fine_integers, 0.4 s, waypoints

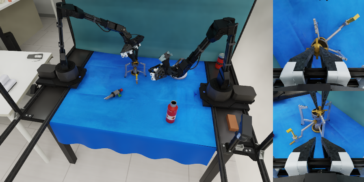R 83 -59 96, 49 81 -32, 86 -51 1, 13. L 154 51 112, -14 -42 -90, -90 43 -6, 11. Camera -819 -128 792, 70 13 -70, 17 -99 -1
8323,-5874,9642,-18830,-10787,-13633,1339,15367,5116,11152,14525,-23404,4102,1147

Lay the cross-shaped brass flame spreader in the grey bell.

8326,-5878,9641,-18828,-10761,-13633,1346,14706,5302,11018,12341,-24489,3158,0
